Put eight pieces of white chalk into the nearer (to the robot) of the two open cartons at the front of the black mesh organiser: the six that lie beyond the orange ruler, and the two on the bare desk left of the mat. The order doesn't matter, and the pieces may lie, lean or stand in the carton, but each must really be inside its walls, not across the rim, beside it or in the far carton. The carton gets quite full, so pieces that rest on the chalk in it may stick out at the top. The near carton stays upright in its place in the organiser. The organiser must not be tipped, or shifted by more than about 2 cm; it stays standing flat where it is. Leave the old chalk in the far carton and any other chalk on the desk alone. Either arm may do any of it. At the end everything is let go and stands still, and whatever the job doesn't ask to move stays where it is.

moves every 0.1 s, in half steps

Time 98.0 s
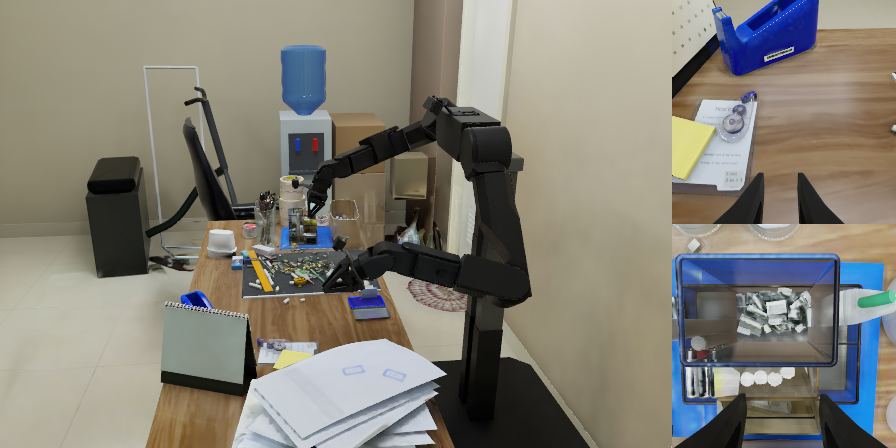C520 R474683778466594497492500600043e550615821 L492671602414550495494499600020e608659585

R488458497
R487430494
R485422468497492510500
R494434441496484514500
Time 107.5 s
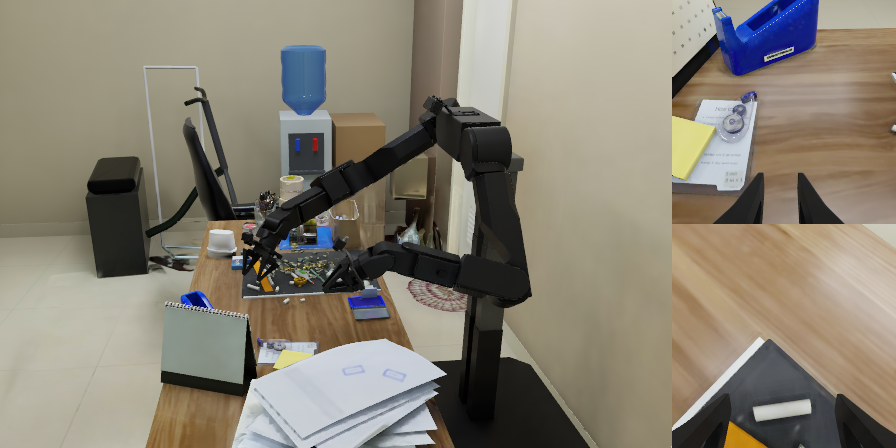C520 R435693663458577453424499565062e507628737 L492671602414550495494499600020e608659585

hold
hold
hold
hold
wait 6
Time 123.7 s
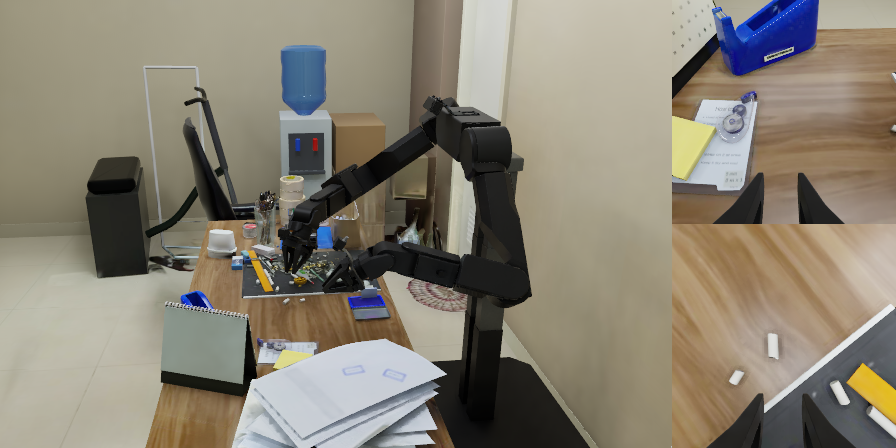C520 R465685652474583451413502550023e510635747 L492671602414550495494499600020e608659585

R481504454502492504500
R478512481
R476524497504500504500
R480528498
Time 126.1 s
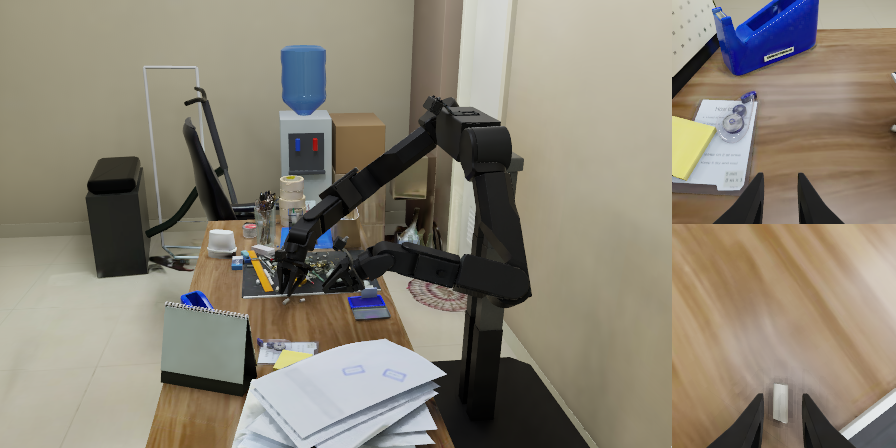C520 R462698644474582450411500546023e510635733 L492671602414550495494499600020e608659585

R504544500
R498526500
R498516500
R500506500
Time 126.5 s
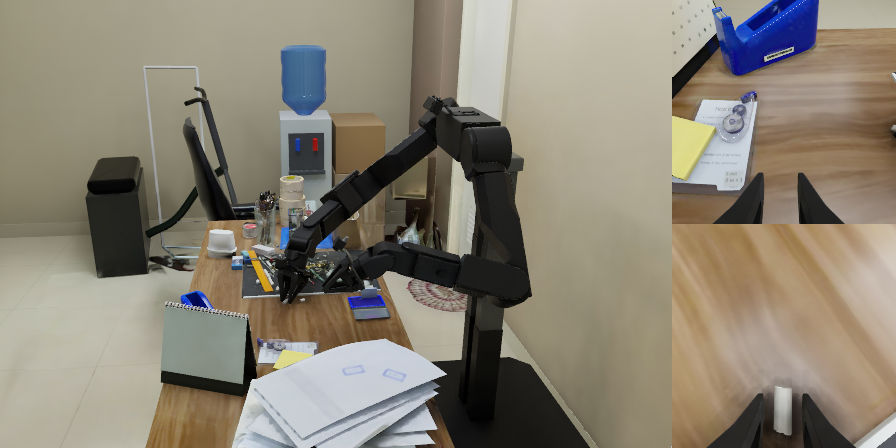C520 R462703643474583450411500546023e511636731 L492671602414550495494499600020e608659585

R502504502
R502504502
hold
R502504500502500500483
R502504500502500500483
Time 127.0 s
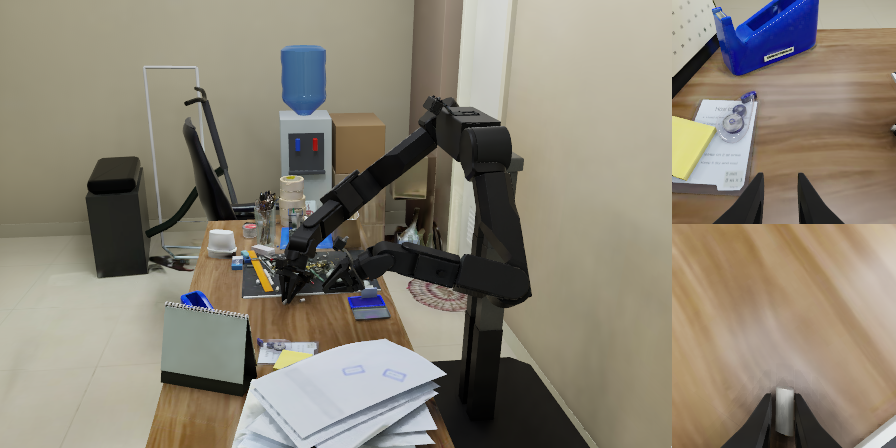C520 R462703643474582450411500546011e511636730 L492671602414550495494499600020e608659585

R500502502500500500492
hold
R500504504
R500504504
R494494499
R486486496498502504500
R480478496497502506500
R474472497497500506500
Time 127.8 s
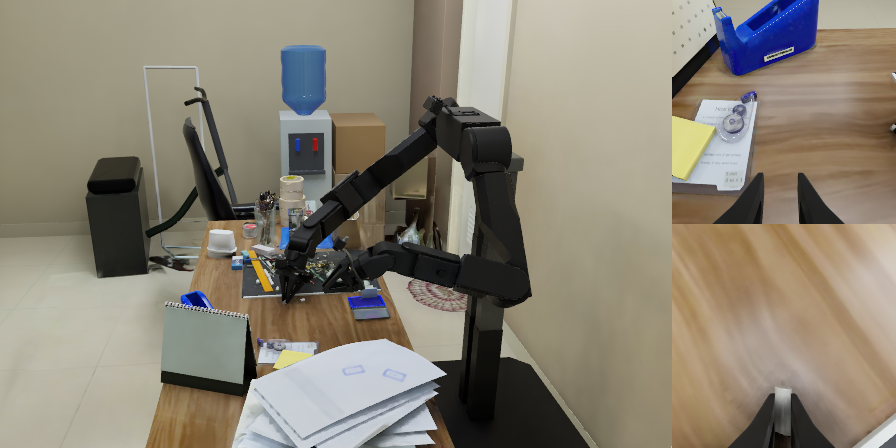C520 R462703643473582450411499546009e511635730 L492671602414550495494499600020e608659585

R478440496
R480410496
R486414484493498505500
R483440490491498505500
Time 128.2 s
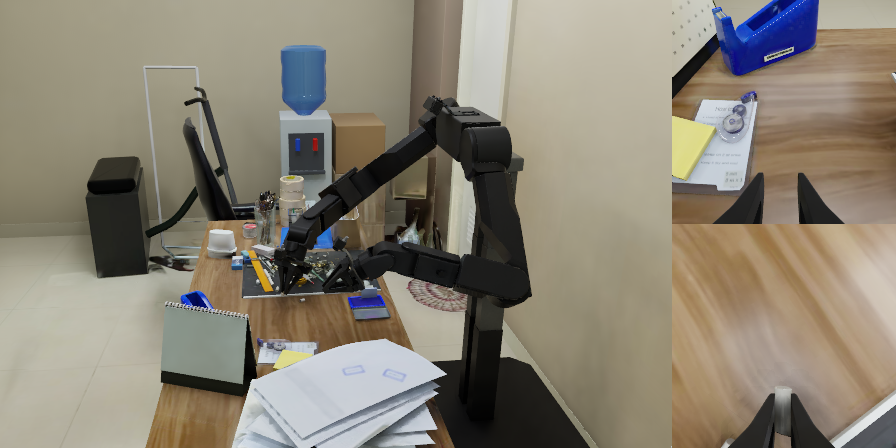C520 R461695642472582451411497545009e510633732 L492671602414550495494499600020e608659585

R486470500
R488476503
R488476503
R488476503
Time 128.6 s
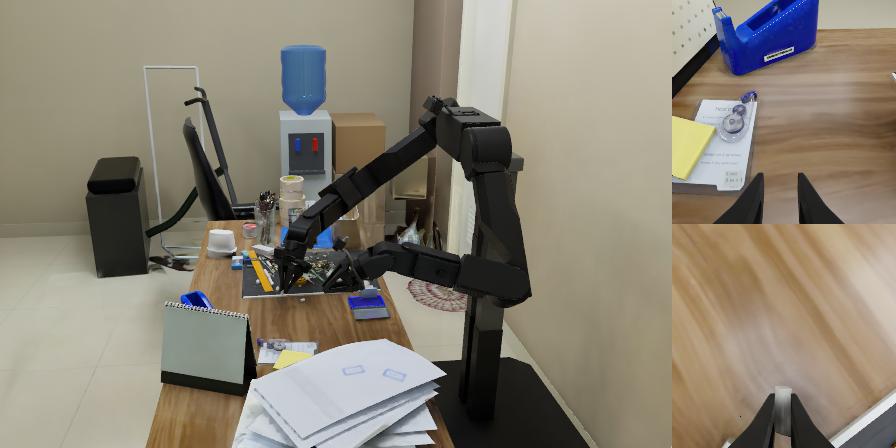C520 R461694642472582450411498545009e510633732 L492671602414550495494499600020e608659585

R488480503
R490484499
R496492498
R500496498
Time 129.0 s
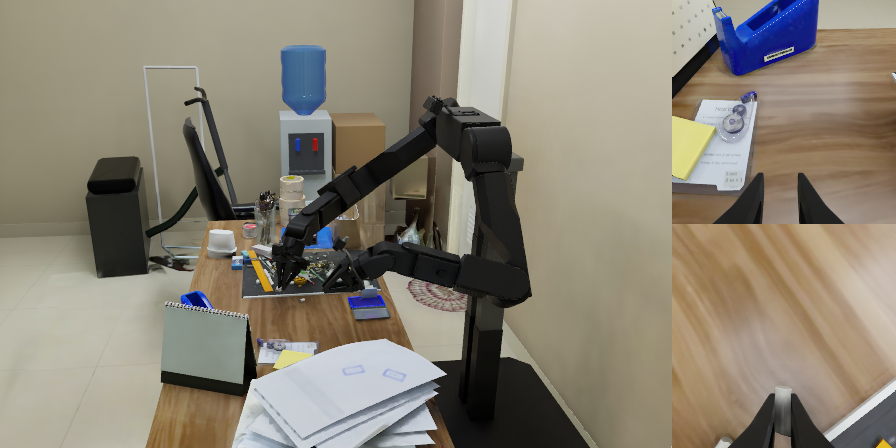C520 R459692642472581449411497546009e509632733 L492671602414550495494499600020e608659585

hold
hold
hold
hold
R505486527502498500500
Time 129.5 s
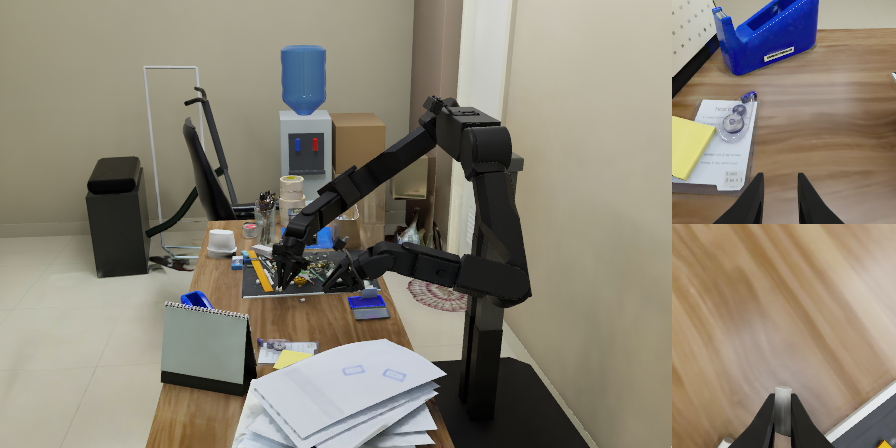C520 R460692642472581449411497545009e509632733 L492671602414550495494499600020e608659585

R510470553504494500500
R510462570502492502500
R513464568502490502500
R520460557502488502500
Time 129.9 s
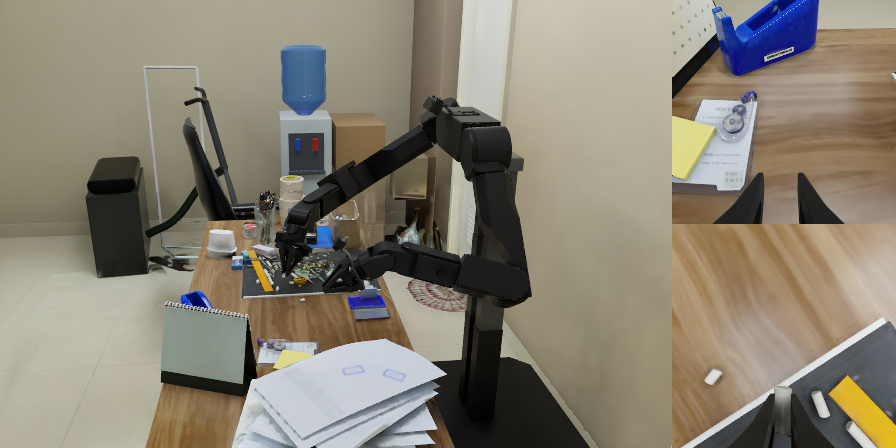C520 R462686657474583451409496541009e508631749 L492671602414550495494499600020e608659585

R515470532500492502500
R512476538500492502500
R516482552504490500500
R512482572504492502500
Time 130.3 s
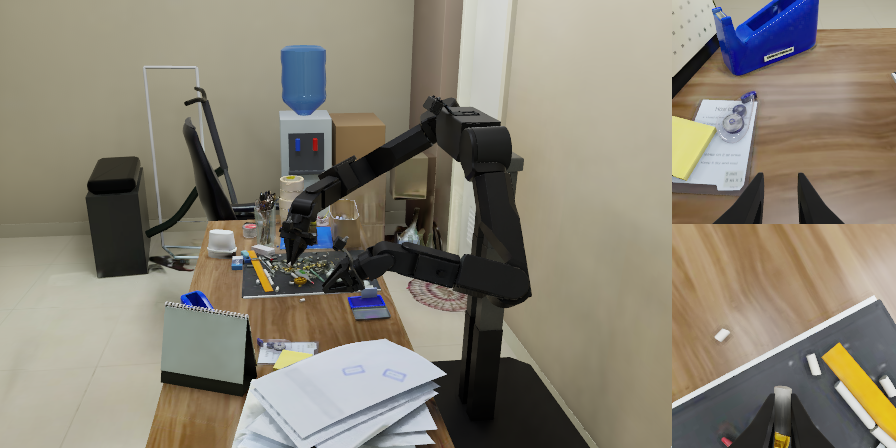C520 R464682666477584451407495536009e509629759 L492671602414550495494499600020e608659585

R502486553e513500548
R509488547502494500500e513502544
R517492550502490500500
R520502571506490499500
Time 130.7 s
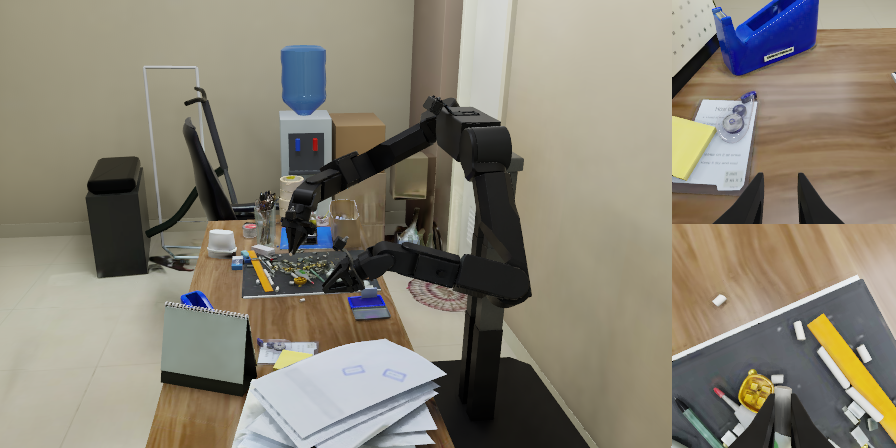C520 R465678677478584451405493530009e511628769 L492671602414550495494499600020e608659585

R509510561504498498500
R512504552502496498500
R520500553504490498500
R520498571504490498500
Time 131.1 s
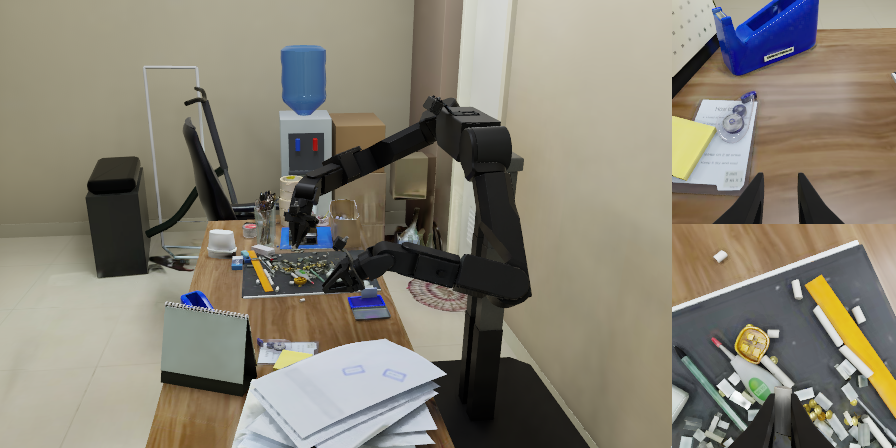C520 R467677689481586452404493526009e513625779 L492671602414550495494499600020e608659585

R508502559
R508500553504496500500e522498539
R516494552504492500500e522496541
R517496568504492500500
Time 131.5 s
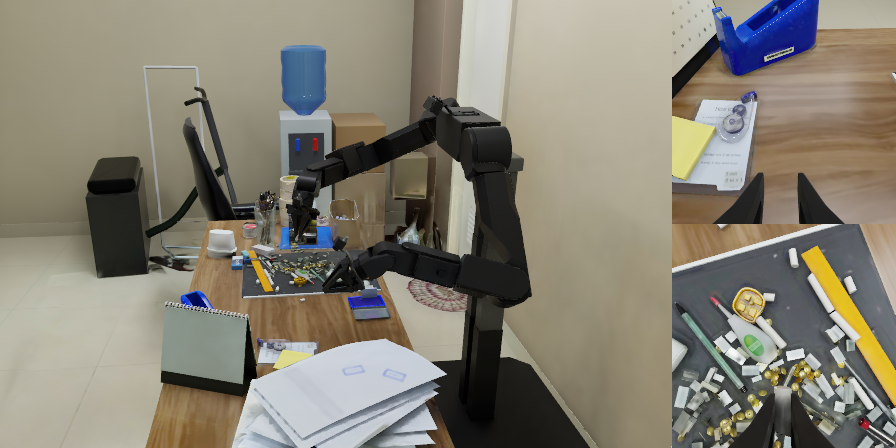C520 R468674700482586453403492521009e517622787 L492671602414550495494499600020e608659585

R511510562504496498500
R510506557504496496500
R516502554504492496500
R512500574504494500500
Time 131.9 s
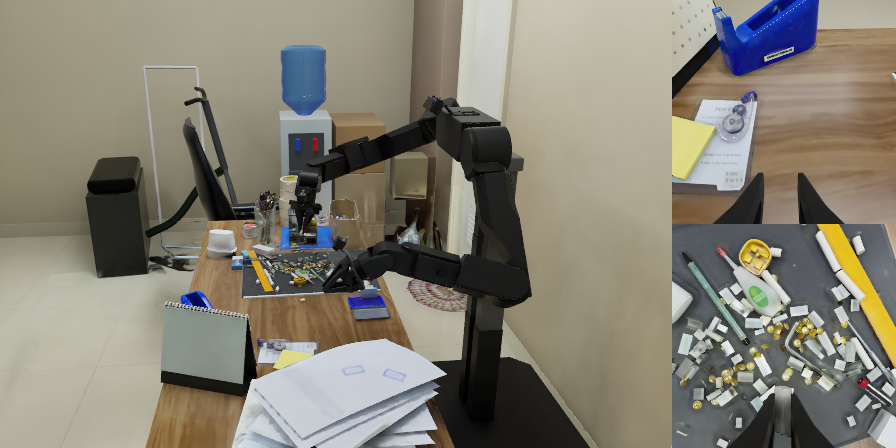C520 R471675712486588455402493516009e521619795 L492671602414550495494499600020e608659585

R505498561
R506496555506496501500
R510492553504490500500
R508490569504492500500
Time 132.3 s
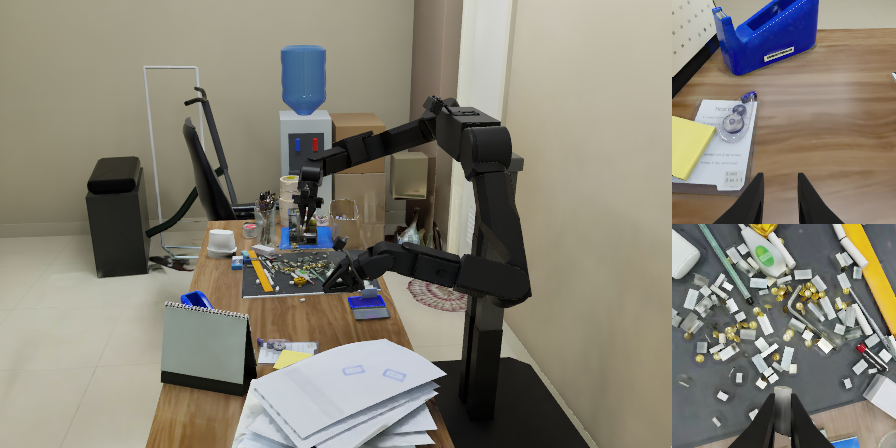C520 R473673724488589456401492511009e525615802 L492671602414550495494499600020e608659585

R501496563e525490529
R502498557504498500500e523494525
R508500557502494500500
R511510584508496497500
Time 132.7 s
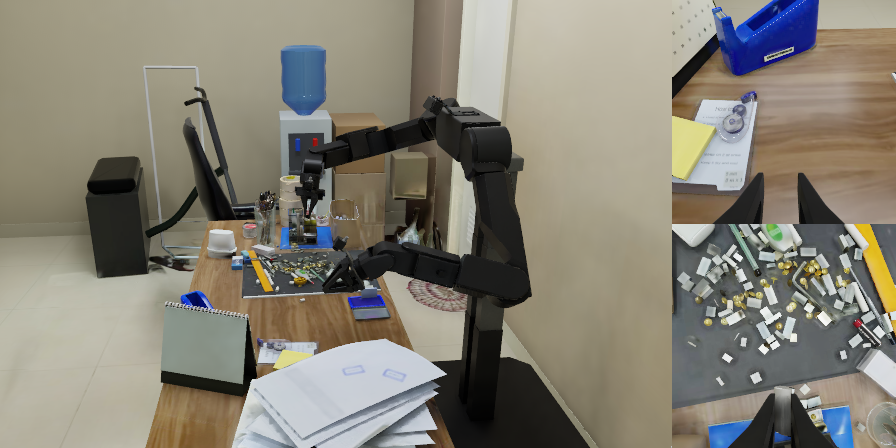C520 R475670734490589456401491505009e530612808 L492671602414550495494499600020e608659585

R502512573508502497500
R497508564506500499500
R503504567506494501500
R498500588508498501500
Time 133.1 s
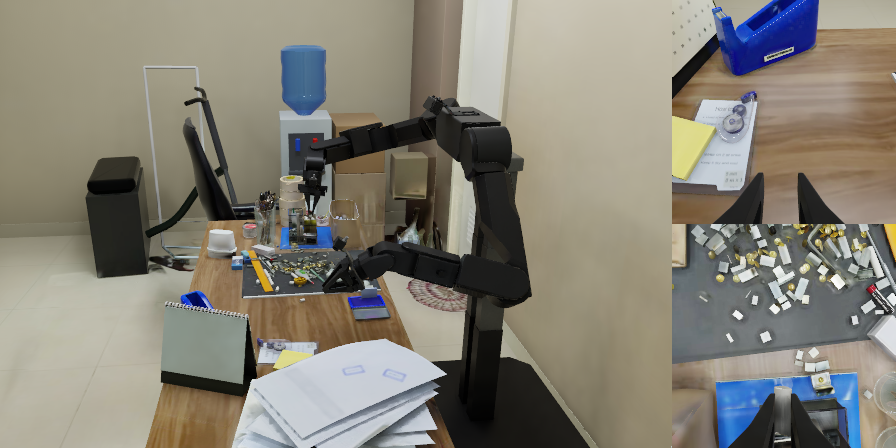C520 R477670746493590458400492499009e534609812 L492671602414550495494499600020e608659585

R492500574508502501500
R493502564506500501500
R499504566506494501500
R497504586508498501500
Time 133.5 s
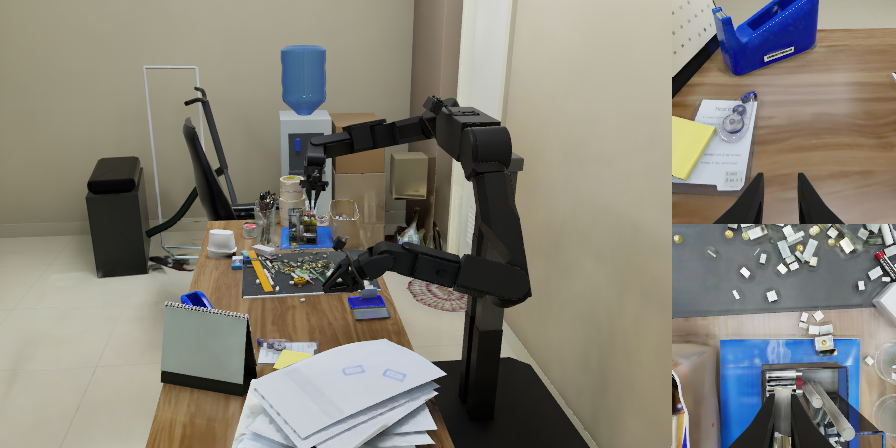C520 R478670758495592460401492494009e537606816 L492671602414550495494499600020e608659585

R492502572506504501500
R495508564504502500500
R500516568506494501500
R499520578506498499500
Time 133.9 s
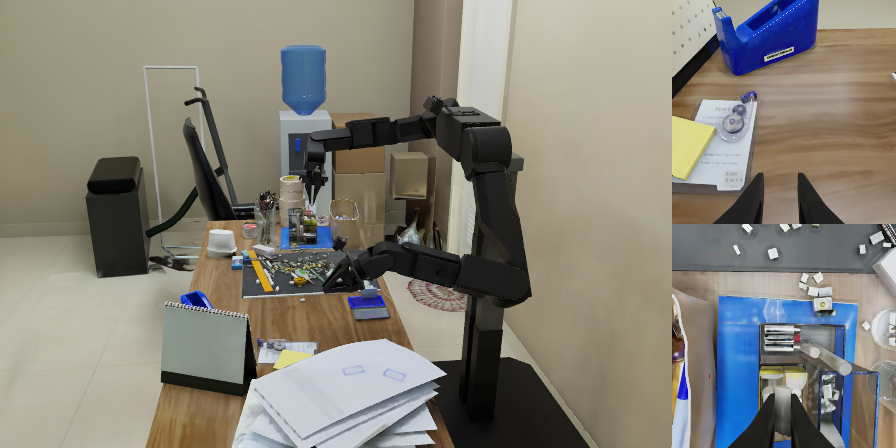C520 R477669770494592462401489490009e540605818 L492671602414550495494499600020e608659585

R503522563504502496500
R504536535502504496500
R506546517
R509552511503502494500e492502495
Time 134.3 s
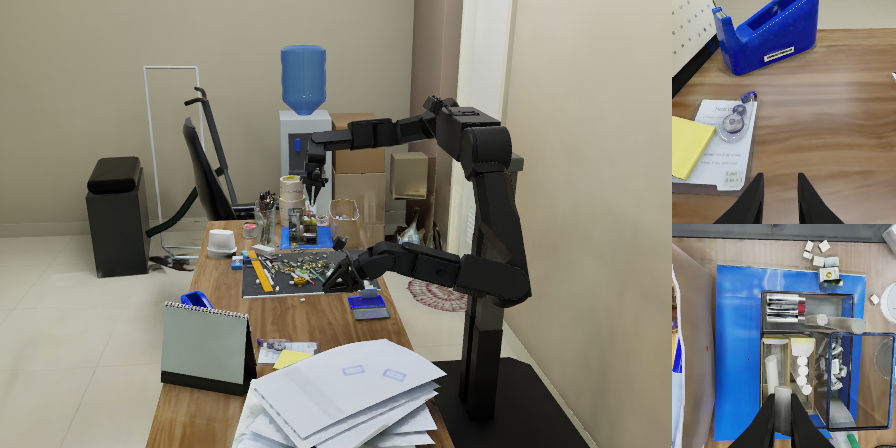C520 R477673776493592462401489491009e542606819 L492671602414550495494499600020e608659585

R507546507e489496495
R507540513507500495500
R501528512
R501528510
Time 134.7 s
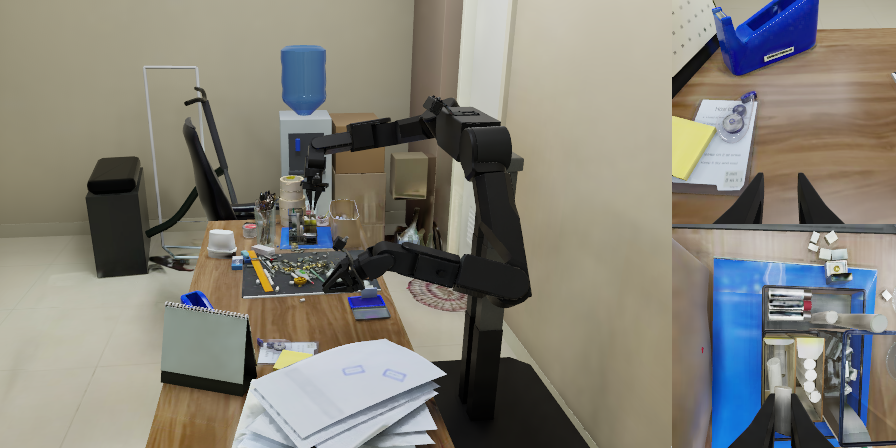C520 R477677777494593463401490491009e541605818 L492671602414550495494499600020e608659585

R503532506
R507534507e490496495
R509536507e489496495
R509526509505498494500
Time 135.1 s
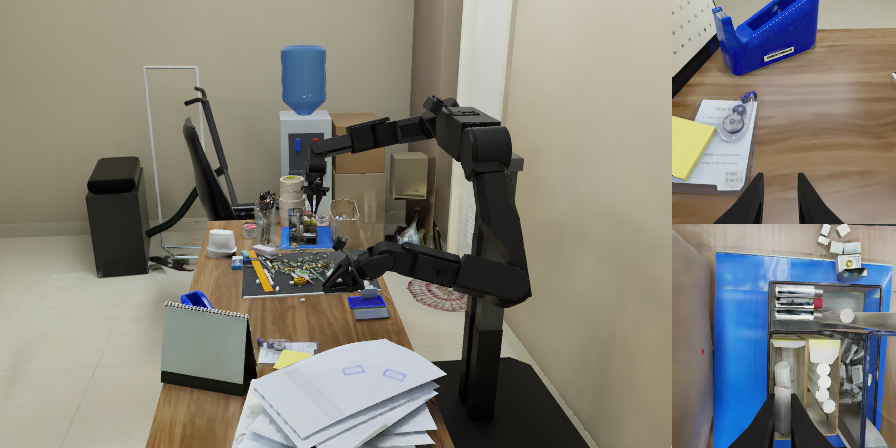C520 R478681777496593463401491490009e540605818 L492671602414550495494499600020e608659585

R497510508
R497508506
R500510504
R500512502
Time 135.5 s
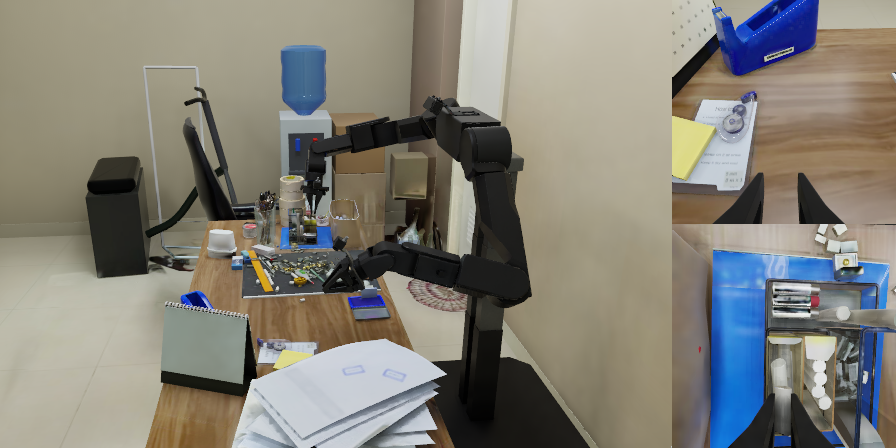C520 R477681777495593463401491490009e540605818 L492671602414550495494499600020e608659585

R500510504
R500508504
R498506500
R498504498
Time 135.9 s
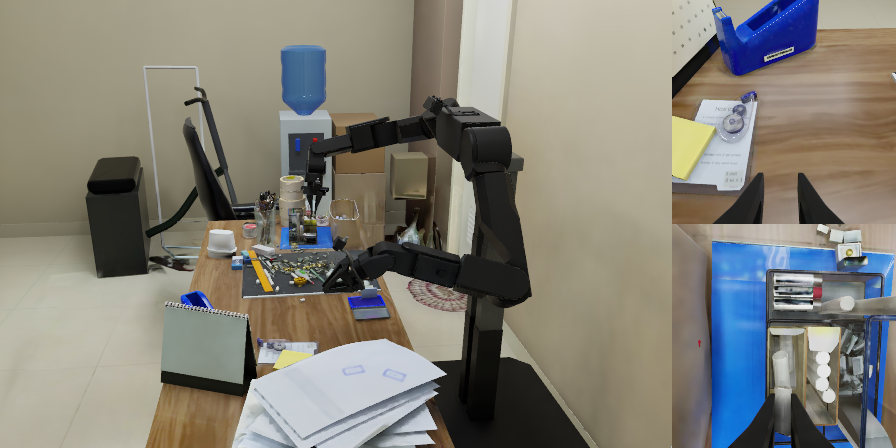C520 R478682779495593464401492491009e540605818 L492671602414550495494499600020e608659585

R498502496
R499502494
R501502494
hold
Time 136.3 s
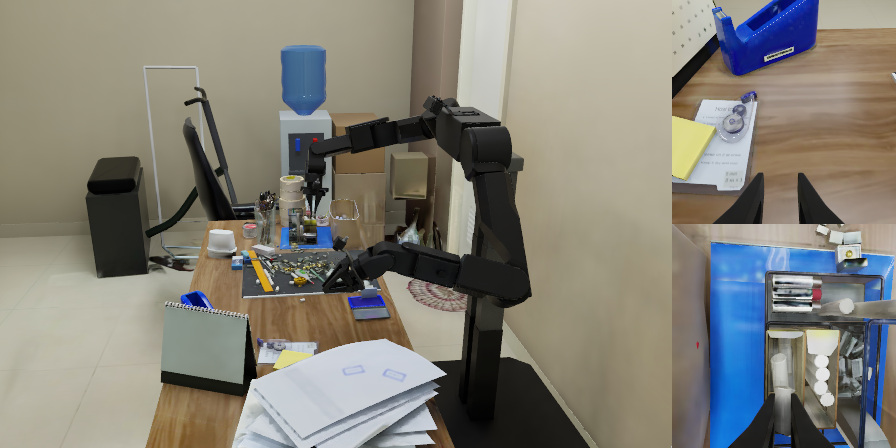C520 R477682778495593464401492491009e540605818 L492671602414550495494499600020e608659585

hold
hold
R502500498498500500515
R502500498500500500515
R502500500500500500511
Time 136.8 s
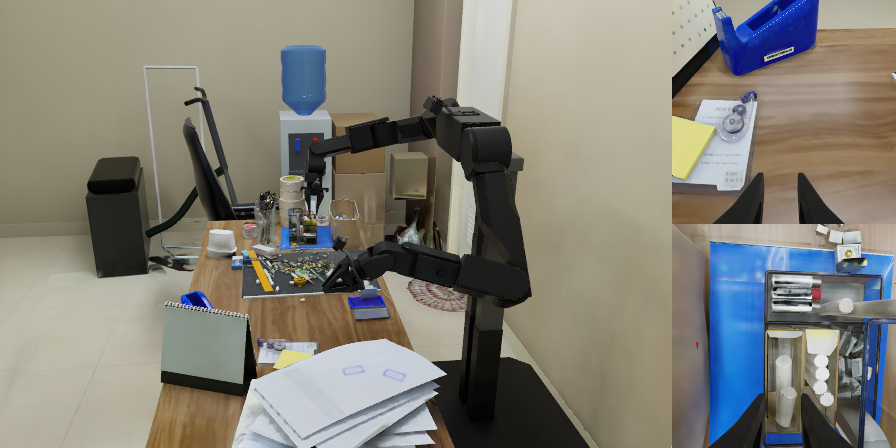C520 R477682778495593465401491491022e540605818 L492671602414550495494499600020e608659585

hold
hold
hold
R494494501
R490488501
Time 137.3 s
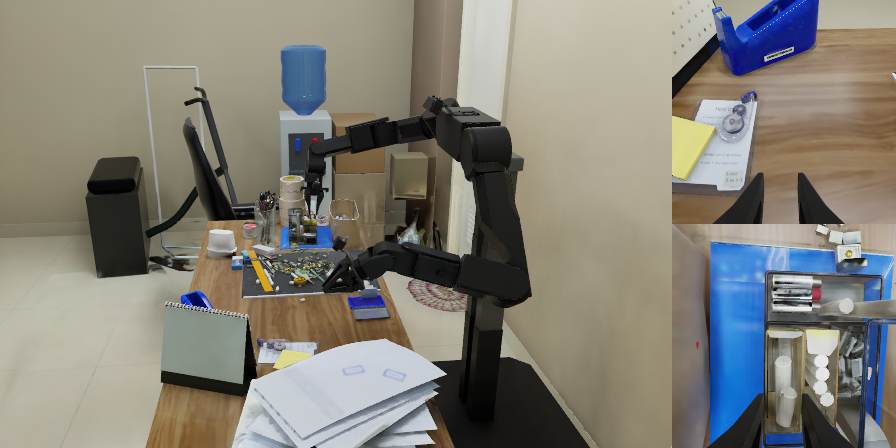C520 R477682778496593464401492490022e539605818 L492671602414550495494499600020e608659585

R490458497
R489430493
R487436468498510504500
R490452445495516506500
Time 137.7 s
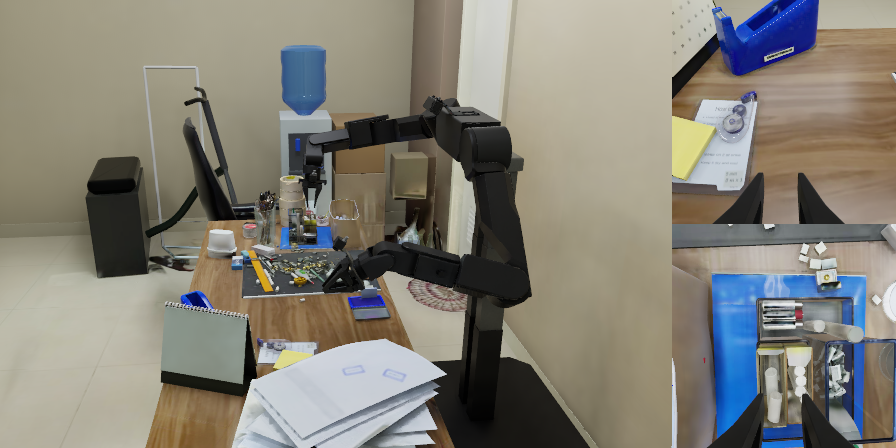C520 R475673772494593463400492497022e539602818 L492671602414550495494499600020e608659585

R502470444498512504500e502482504
R509482439498512502500e498488502
R507490438500514502500
R510496429496514500500
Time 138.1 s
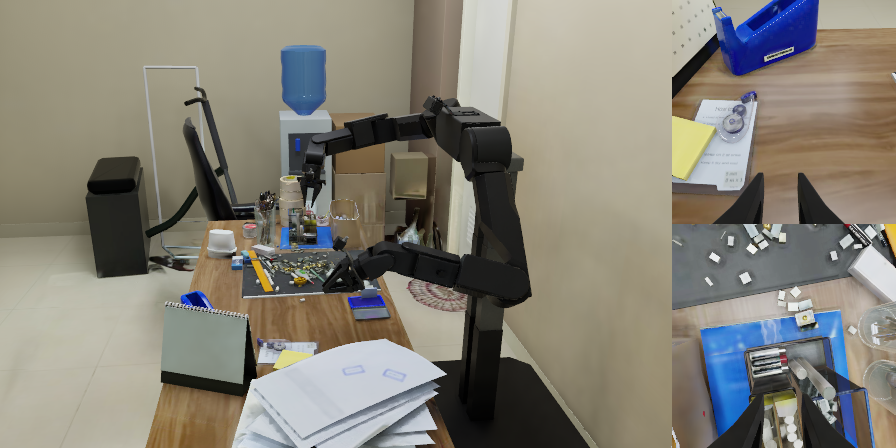C520 R473669760486592462401489511022e538601817 L492671602414550495494499600020e608659585

R514504449498506498500
R517512441496504498500
R510514427496512498500
R516512407494510497500
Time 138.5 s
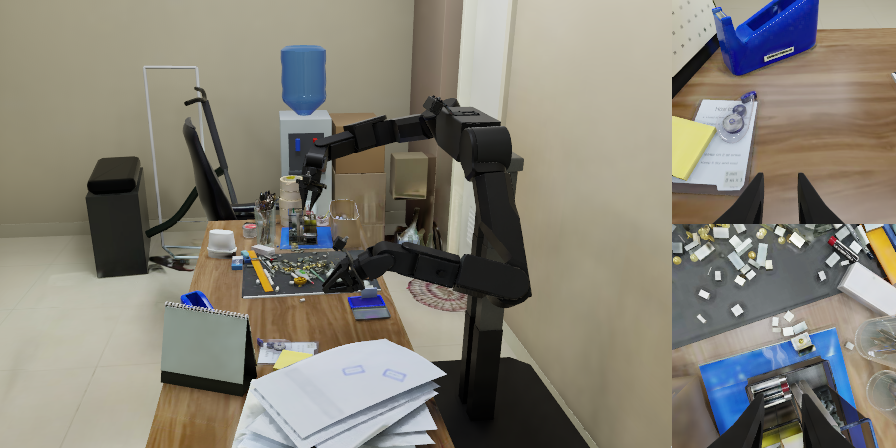C520 R473670750481591463403489522022e537604816 L492671602414550495494499600020e608659585

R520510428494502499500
R520512432494504499500
R509512433496514500500
R514512409492510497500
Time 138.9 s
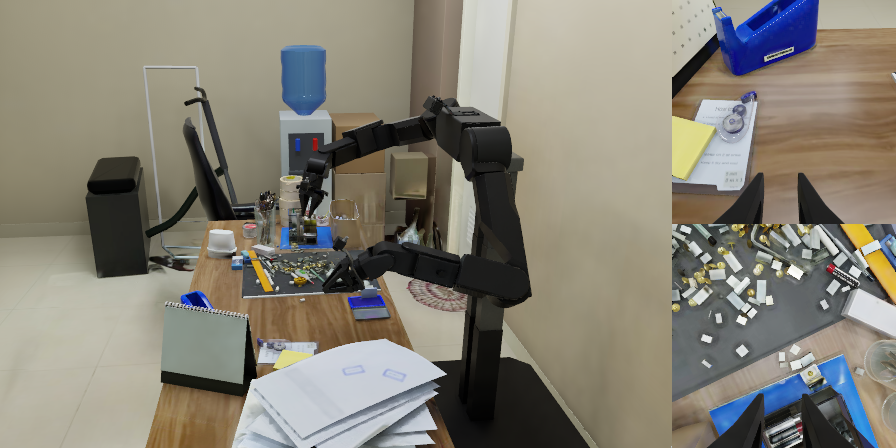C520 R473672739477590464406489532022e534608813 L492671602414550495494499600020e608659585

R518508424492502497500
R513506433494506499500e487542476
R505508434496514500500e487548470
R510508409492512501500
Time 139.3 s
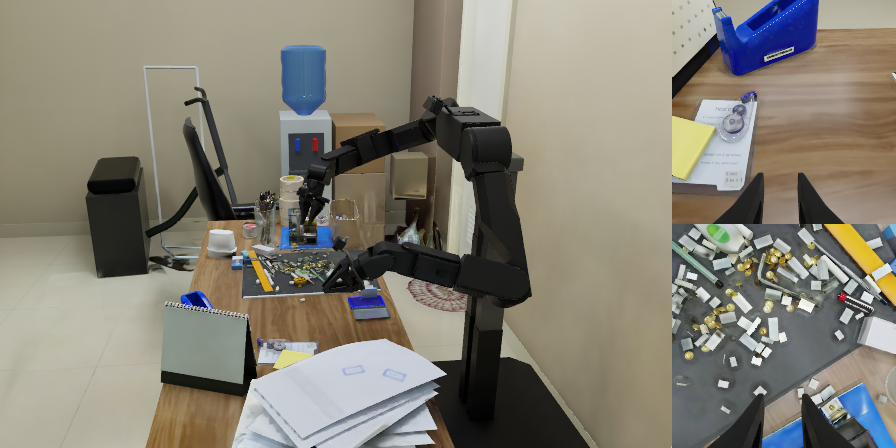C520 R473674727474590464410491542022e530615807 L492671602414550495494499600020e608659585

R512502427492504501500
R511502437494506501500
R501506438496516502500
R508508412494512501500
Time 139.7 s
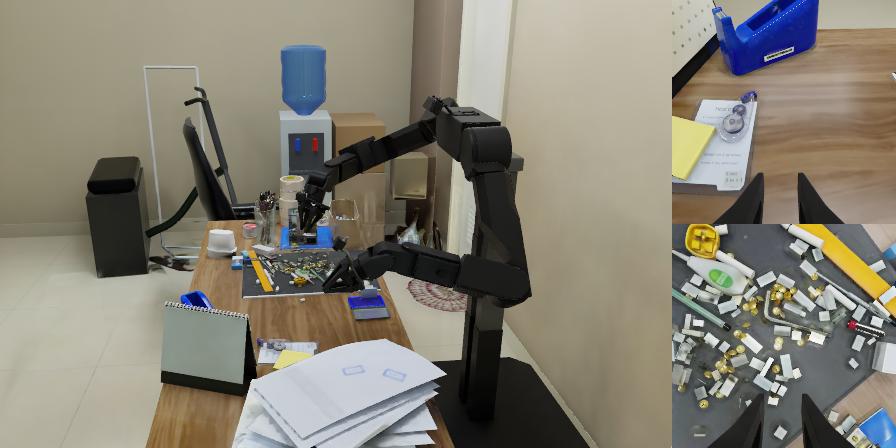C520 R473675715469588465415491552022e526622800 L492671602414550495494499600020e608659585

R517502423492502501500
R511504435494506501500
R503508440496516502500
R507512416494514499500
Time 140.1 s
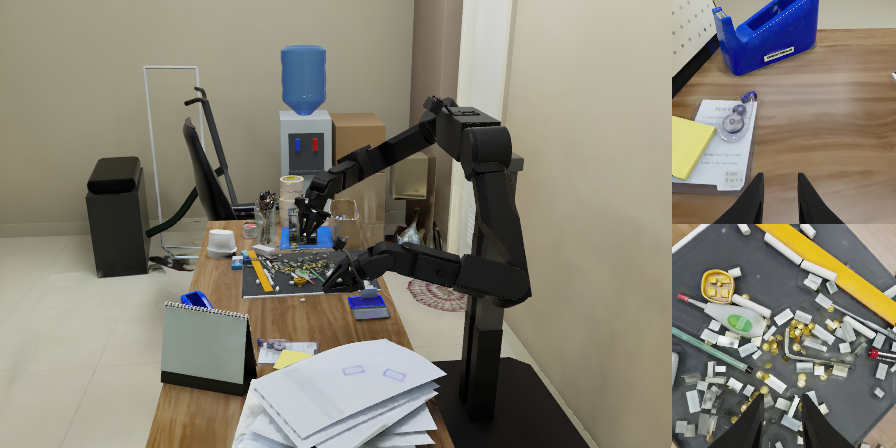C520 R473676703465587465420492560022e523629791 L492671602414550495494499600020e608659585

R512508431494506499500
R506510442496508500500e496542449
R500516444498516500500e497546439
R507518416492518497500
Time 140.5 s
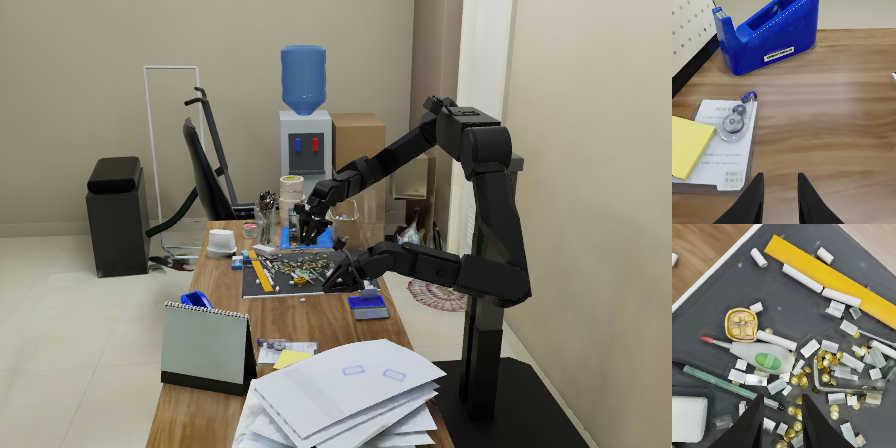C520 R474677690461586466426493567022e520636780 L492671602414550495494499600020e608659585

R505508436494510499500
R502512448498510500500
R495520451500518500500
R505524422496518498500
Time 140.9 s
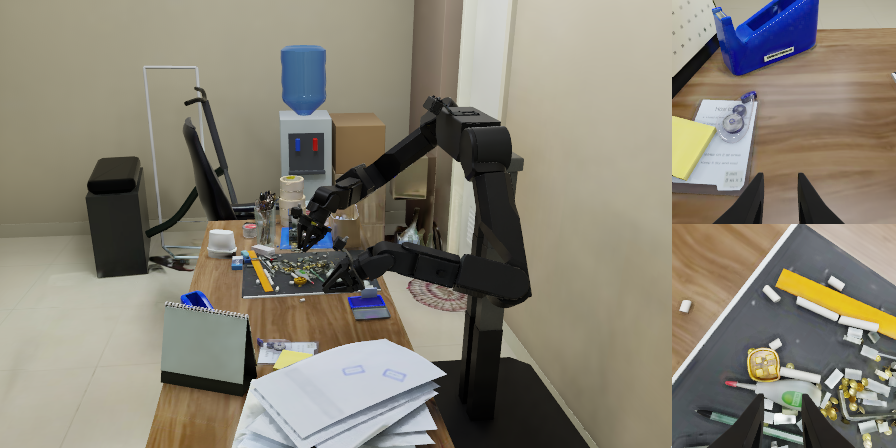C520 R472677679456584468434495575022e518641768 L492671602414550495494499600020e608659585

R513518435496508496500
R508518447498510498500
R495522451500518500500
R502526426498518498500
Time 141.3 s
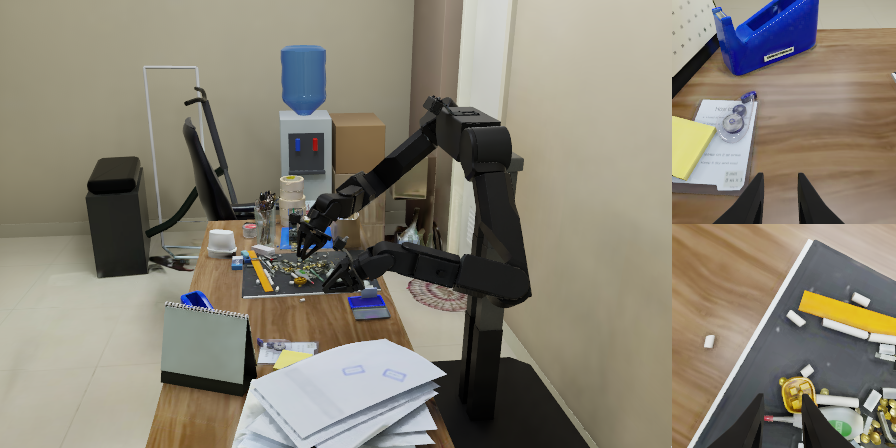C520 R472679667453583470442497582022e517644754 L492671602414550495494499600020e608659585

R513518435498508498500
R506522446498510498500
R495530453500518500500
R501536438500518498500
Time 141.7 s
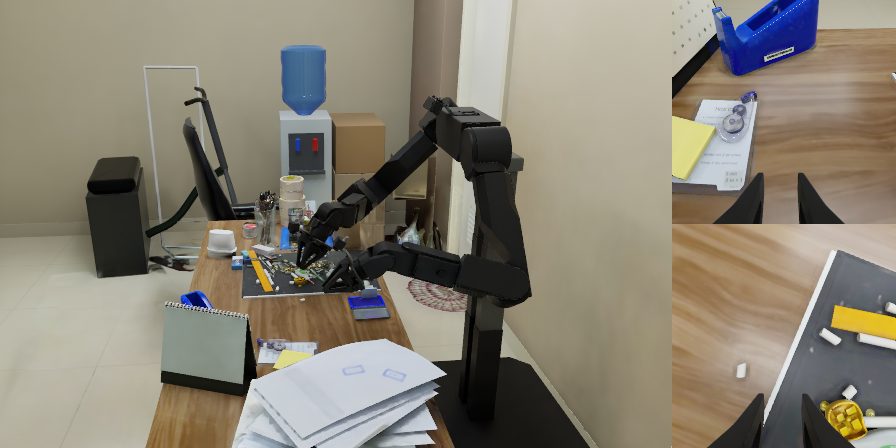C520 R473682655451583473450499587022e518647741 L492671602414550495494499600020e608659585

R510524443498508498500e520518432
R505534470
R497544492500506496500
R494546499502506496500
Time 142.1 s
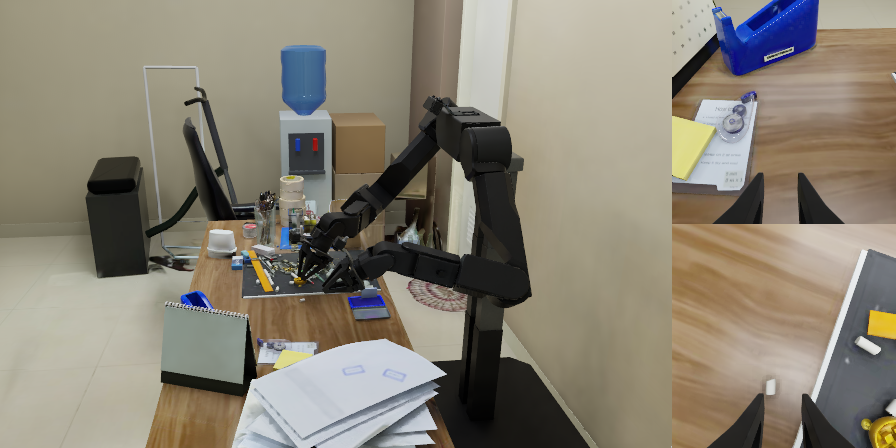C520 R473687649449582474453499588022e521649732 L492671602414550495494499600020e608659585

R501534490
R506526487
R505524490500504496500
R503524494
